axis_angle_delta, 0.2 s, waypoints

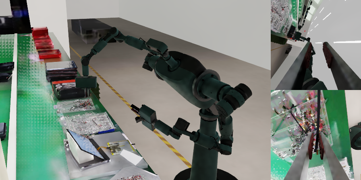R 614 -724 83, 0 0 -100, -88 48 0, 8. L 559 -31 239, 40 -87 27, 35 42 83, 20. Base. Camera 1192 1278 875, -41 -84 -34, -90 44 0

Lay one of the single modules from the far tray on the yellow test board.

right position: 0.0 0.0 0.0; rotation: -0.07 0.30 0.95 0.7; gripper: 0.2
left position: 1.8 2.6 0.3; rotation: -0.66 0.74 0.12 17.8; gripper: 2.1
base: 0.0 0.0 -0.1
